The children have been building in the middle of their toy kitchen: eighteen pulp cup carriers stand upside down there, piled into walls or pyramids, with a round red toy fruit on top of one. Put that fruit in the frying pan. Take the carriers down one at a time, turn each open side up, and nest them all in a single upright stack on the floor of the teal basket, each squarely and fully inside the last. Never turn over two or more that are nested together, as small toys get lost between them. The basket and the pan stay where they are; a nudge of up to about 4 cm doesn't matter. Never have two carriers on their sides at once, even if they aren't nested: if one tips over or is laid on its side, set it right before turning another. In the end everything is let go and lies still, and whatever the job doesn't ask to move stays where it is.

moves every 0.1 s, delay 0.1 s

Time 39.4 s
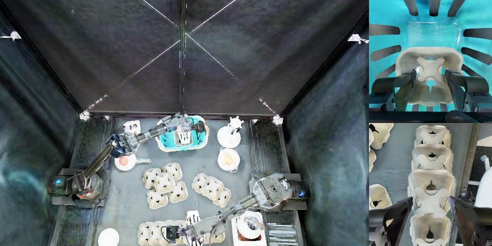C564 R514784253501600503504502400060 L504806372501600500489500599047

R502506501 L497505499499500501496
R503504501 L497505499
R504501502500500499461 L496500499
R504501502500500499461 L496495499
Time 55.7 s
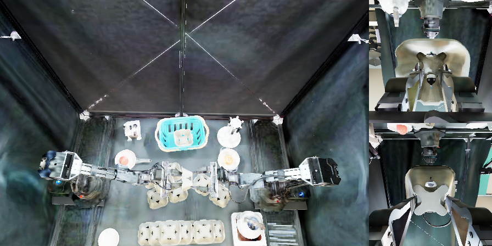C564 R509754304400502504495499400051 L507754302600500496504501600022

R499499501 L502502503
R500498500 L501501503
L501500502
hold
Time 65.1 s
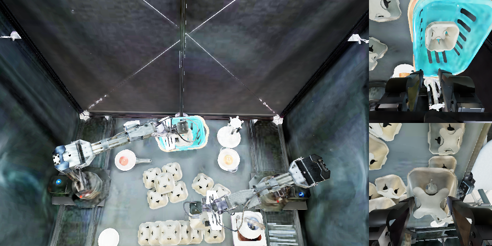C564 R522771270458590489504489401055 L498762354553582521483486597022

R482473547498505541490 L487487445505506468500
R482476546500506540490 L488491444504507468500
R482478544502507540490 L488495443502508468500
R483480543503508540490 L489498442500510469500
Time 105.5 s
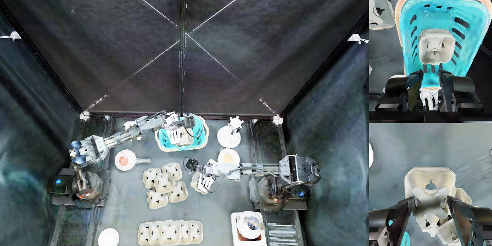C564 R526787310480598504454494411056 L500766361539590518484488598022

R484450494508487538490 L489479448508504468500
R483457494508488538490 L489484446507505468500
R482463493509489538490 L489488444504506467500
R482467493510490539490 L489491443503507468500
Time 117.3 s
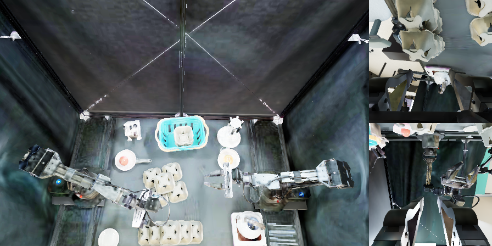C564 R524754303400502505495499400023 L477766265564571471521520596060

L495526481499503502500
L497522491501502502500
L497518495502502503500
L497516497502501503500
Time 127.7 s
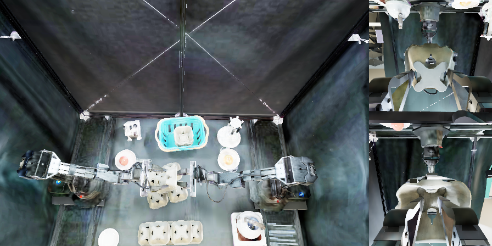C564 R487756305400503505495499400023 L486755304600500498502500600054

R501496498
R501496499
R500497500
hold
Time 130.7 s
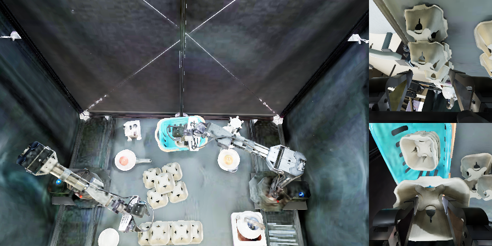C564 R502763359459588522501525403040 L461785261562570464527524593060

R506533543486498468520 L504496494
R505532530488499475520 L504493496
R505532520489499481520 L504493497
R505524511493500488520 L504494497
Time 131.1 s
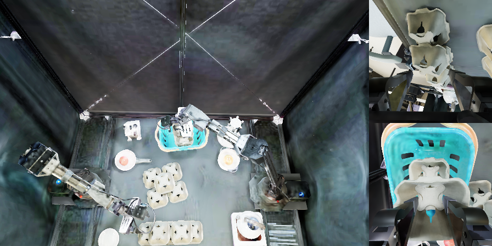C564 R503774371492599506510507401041 L461786260560572464527524593060

R505516507495501492520 L504494497
R504506504498501496520 L503495498
R504501504499501498520 L502497499
R504497504500501500520 L501498499
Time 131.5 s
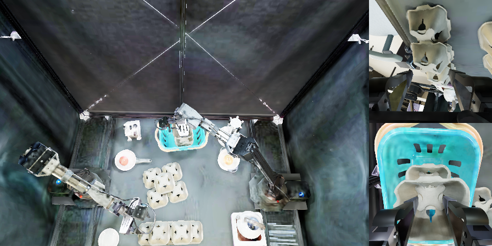C564 R503780372501600501511501401041 L461785259561571464527524593060

R504497504500501500520
R504497504500501500520
R504497504500501500520
R504497504500501500520
R503498503500500500520
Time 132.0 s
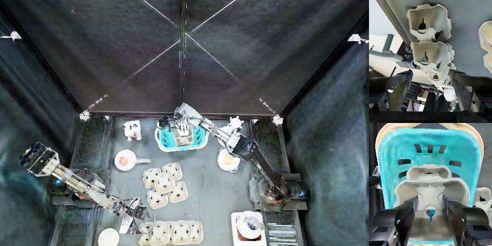C564 R504780373501600501511501401041 L461784259561571464527524593060

R502498501500500500520
R500498500500500501520
R500498500500500501520
R500498498500500500520
R501498499500500500520
R501498499500500500520
R501498499500500500520
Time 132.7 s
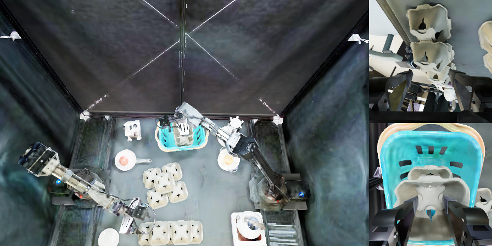C564 R504780374501600501511500401041 L461784259561571464527524593060

R500499500500500500520
R500500500500500500520
R500500500500500500520
R500500500500500500520
R500500500500500500520
R500505500500500500520 L502500499501500504500
R499510501500500500520 L504500498502499507500
R499523501500500500520 L508503496506496516500
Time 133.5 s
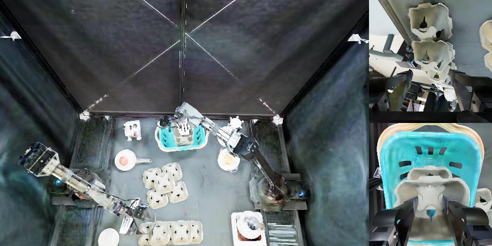C564 R504781373502600500511500401041 L462783258559572464527525593060

R499533501500500500520 L511504495509494523500
R500537500500500500520 L515504494512492529500
R500536500500500500520 L516505493514491533500
R500529500500500500520 L516505493515490533500
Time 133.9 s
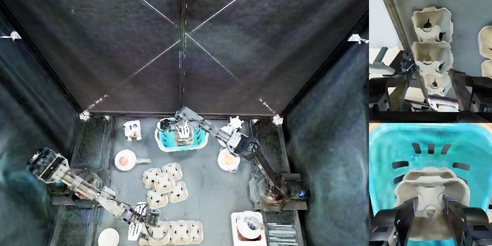C564 R504791374502600500511500401041 L467784255539589476514520597060

R500525500500500500520 L515506494515490531500
R500518500500500500520 L513511496513491525500
R500514500500500500520 L511517498511492521500
R500508500500500500496 L506521501507495513500
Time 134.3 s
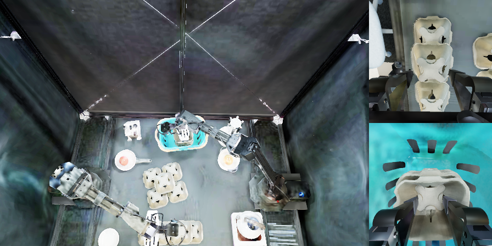C564 R504798374501600501510500401041 L473788251508599494500506600060

R500506500 L503522503504497507500
R500504500 L501516504501498502500
R500502500 L502510504
R500498499 L500506505
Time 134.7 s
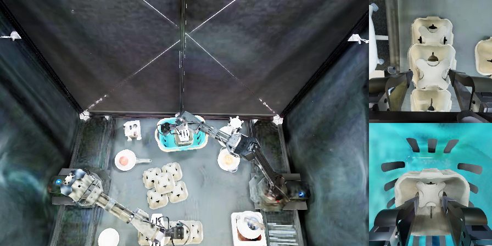C564 R504799374501600501510501401038 L474794250501600498497502600060

R500494499 L497505506
R500481499500500501484 L496504507501498502461
R499469500501500502484 L496504506501498503461
R498452498504500507491 L496504506501498503470
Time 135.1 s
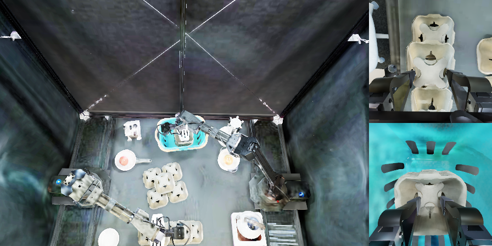C564 R505797373502600500510500401028 L475795250502600498497502600052

R498441494507501511500 L496504506501498502470
R500439486510502518500 L497497506501499502470
R502446476512503522500 L497490507
R502456467512503526500 L498473514499500497490
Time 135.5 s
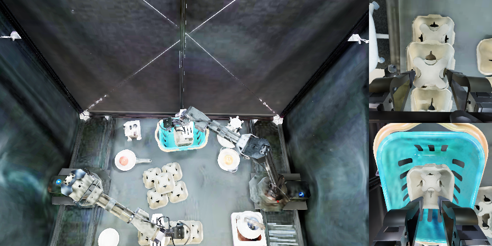C564 R506779372488599509508510401023 L475795250501600498496502600052

R502465460512503528500 L502456518496501491490
R502474456510503529500 L506444531491501481490
R502480454508502530500 L508442542489502473490
R502485453506501530500 L510449549489501466490
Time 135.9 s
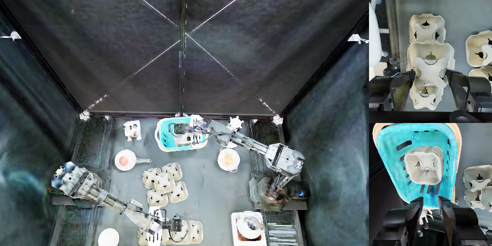C564 R507765359456586525497526404023 L475782257513599492498508600051

R503488451504500530500 L511456550490501463490
R502492450501499530500 L511465548494500461490
R502494448499498530500 L510470547496499460490
R501497448496496529500 L511475544499499459490
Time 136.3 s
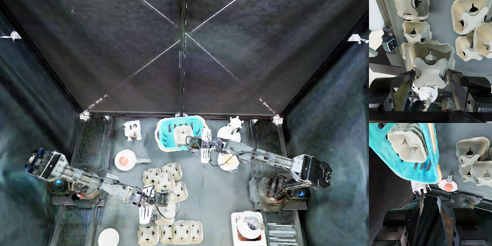C564 R508759343428563530485529405023 L478767274553583482505518598051

R501497447495494529500 L512478544501498459490
R499499448493493528500 L512480542503496460490
R498500447491492528500 L511482540504495460490
R495502447491489525500 L510484535506495463490
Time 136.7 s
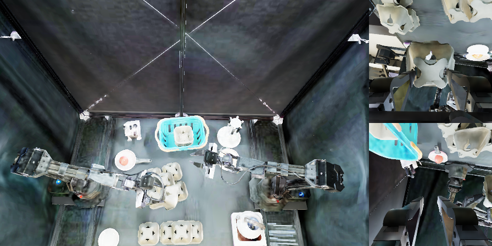C564 R509754326409533524480516403023 L482760290587547485509514599051

R493502447492487524500 L509486532507494466490
R485505452492488519500 L508490526506494473490
R479508456492489516500 L506496521505495478490
R469510472494493508500 L504499515504496486490
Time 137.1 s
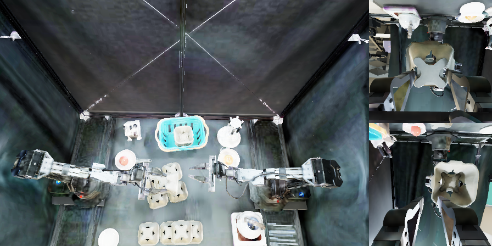C564 R506751310401506510490503401023 L485754300599511493506504600051

R462512485497496502500 L503502510503497491490
R460509494 L501503505502499496490
R462507496 L500504503
R469506497 L500505502
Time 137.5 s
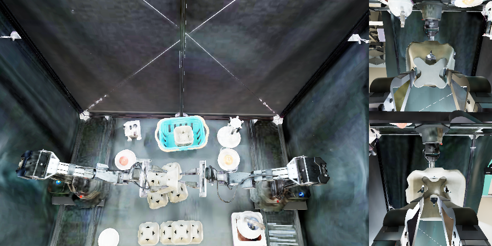C564 R496752305400501506494500400023 L486753303600499496504501600051

R474507496 L500506501
R480508496 L500506502
R485508496 L500506502
R489507496 L500504501
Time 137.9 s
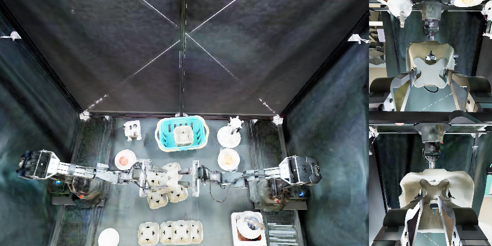C564 R489752306400500506494500400023 L486754303600499496504500600051

R492507496 L500502500
R494508496
R495508496
R494507496
R494507496
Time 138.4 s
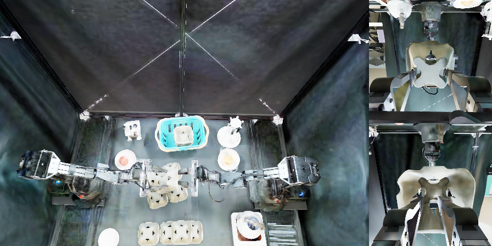C564 R488753306400501506494500400023 L486754303600500496504500600051

R496505496
R498503496
R499502497
hold
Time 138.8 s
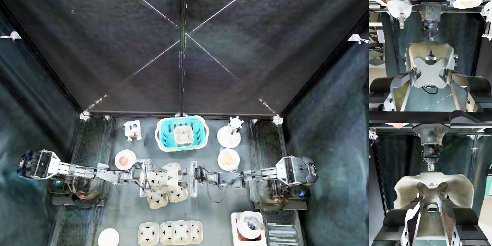C564 R487754305400502505495499400023 L486754303600500496504501600051

hold
hold
hold
R500500500500500500538
R500500500500500500538
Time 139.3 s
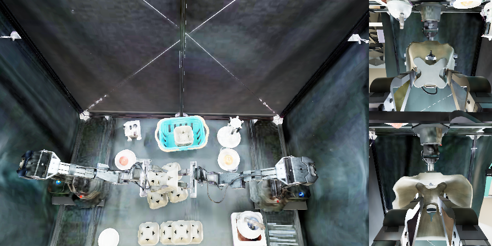C564 R487754305400502505495499400029 L486755303600500496504501600051

R500500500500500500526
R500499500500500500524
R500500500500500500524
R500500500500500500524
R500499500500500500524 L500500500500500500514
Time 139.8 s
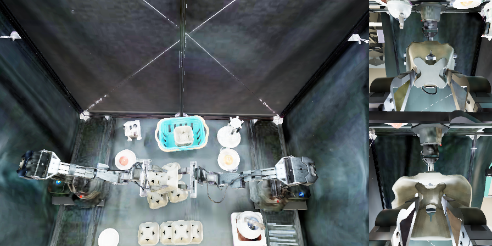C564 R487754305400502505495499400037 L486755303600500497503501600050

R500500500500500500524 L500500500500500500511
R506500503500501499524 L494501500500500501509
R512500507501501498524 L488500501
R522500521504504492524 L475506502499499506500
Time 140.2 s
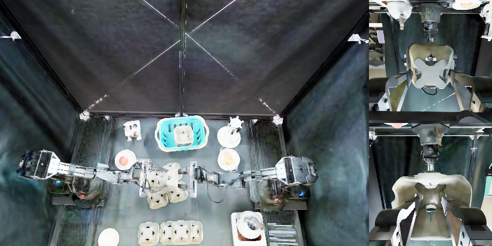C564 R487754305400502505495499400037 L485755303600501497503501600060

R528501535507508486524 L465513504498499511500
R528502554510511476524 L464527506496498522500
R525505563512512469524 L468537508495496530500
R519504568512511465524 L475545510494494536500
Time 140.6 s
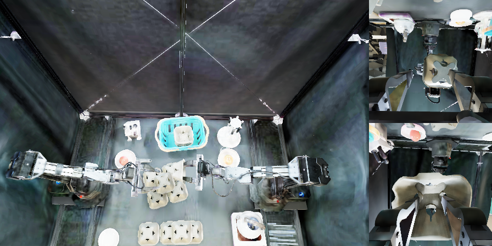C564 R495755316403521513488509401037 L474761304598519497502503600060

R516503569510510464523 L481545511493494537500
R512506565505507462523 L490536510493493532500
R510509565501505461523 L495531511494492529500
R508512564499503460523 L499525510498495524500
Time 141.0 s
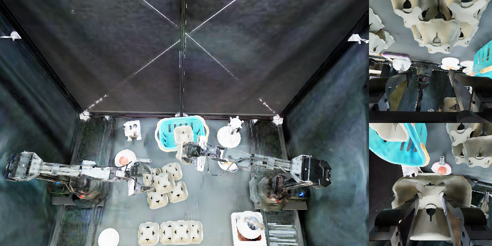C564 R500757338423558527487527404037 L468778307581558499493511599060

R507514563497501460523 L501518509499496519500
R506519560493499461523 L503510507498496512500
R507522558490498462523 L504504505498497507500
R506528549488497465523 L505499504499497503500
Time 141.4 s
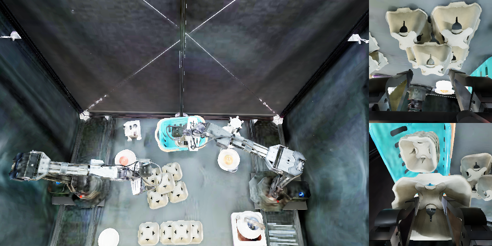C564 R501763359459589522500524403037 L467786308565576501487510599060

R507530541487497469523 L505495503
R506530528488497476523 L505494503
R506528519490498481523 L505494502
R505520511493499488523 L506493502
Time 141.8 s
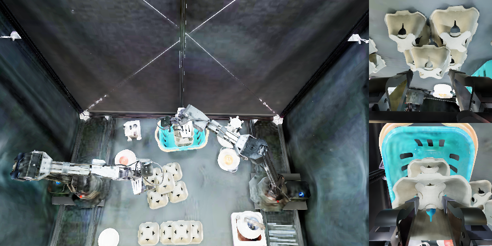C564 R503775371493600506510507401037 L467787309563578501486510598060

R505512506496500493523 L506493502
R505502505498500497523 L504495501
R505497504499500499523 L502498501
R505494504500500500523
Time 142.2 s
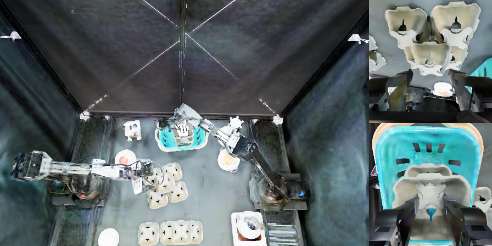C564 R503781372502600500511500401038 L468786309564577502485510598060

R505493504500500501523
R504493505500500501523
R504494504500500501523
R504494503500500501523
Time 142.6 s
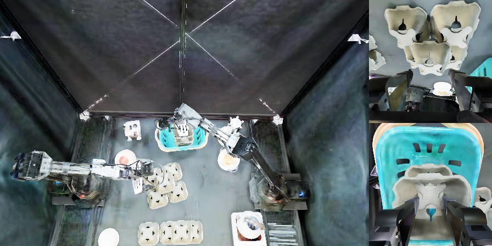C564 R503781373502600500511500401038 L468786309564577502485510598060

R503495502500500500523
R501495500501500500523
R500495499501500501523
R499496500501500501523
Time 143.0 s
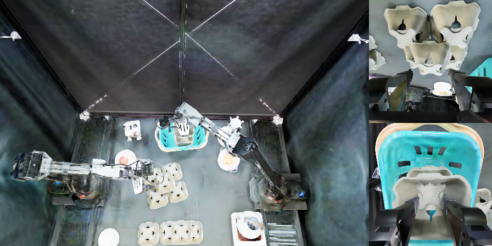C564 R504781373502600500511500401038 L468786309564577502485510598060

R500498499500500500523
R501500499500500500523
R500500499500500500523
R499500499500500500523
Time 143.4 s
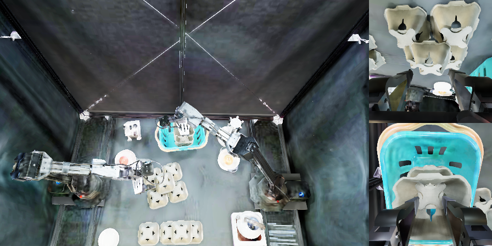C564 R504780373501600500511500401038 L468786309564577502485510598060

R500500499500500500523
R500501499500500500523
R500500499500500500523
R500500499500500500523
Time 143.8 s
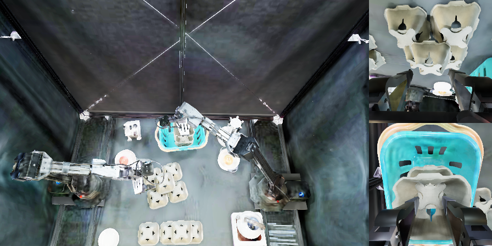C564 R504780373501600501511500401038 L468786309564577502485510598060

R500500499500500500523
R500507500500500500523 L502500500499500504500
R499515500500500500523 L504500500499500508500
R498529500500500500523 L509499502498498519500
R498540500500500500523 L514499502498498528500
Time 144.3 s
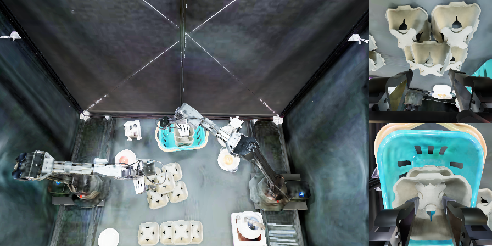C564 R504783373501600500510500401038 L469786309559581501484510598060

R499541500500500500523 L517498502497497534500
R500536500500500500523 L517499502497496537500
R500524500500500500523 L515505502498496534500
R500516500500500500523 L513511502498496529500
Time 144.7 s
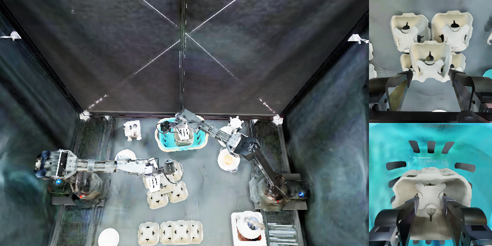C564 R504796373501600500510500401038 L476787309522598500478505597060

R500509500500500500496 L508517501499498518500
R500506499 L504520501500498509500
R500503499 L501516501500499503500
L500511501
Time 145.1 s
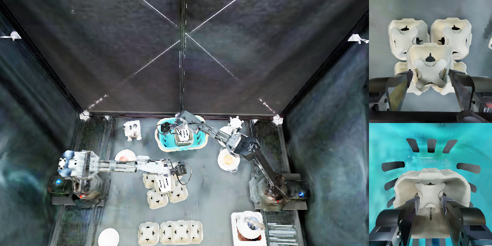C564 R504799374501600500510500401035 L479794310500600499475501597060

R500497500 L499504500
R500493500 L497501500
R500480499501500501487 L496500500500500501461
R498468500502500502487 L495500500500500501461
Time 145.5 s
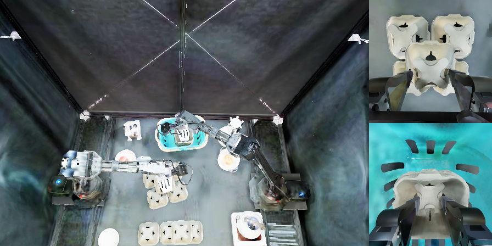C564 R505798373502600500510500401033 L480796310501600499474501597057

R498453497505500507493 L495499500500500501467
R499445494507501511500 L495499500500500501467
R500444484510502518500 L495493500500500501467
R502450476512503522500 L496488500
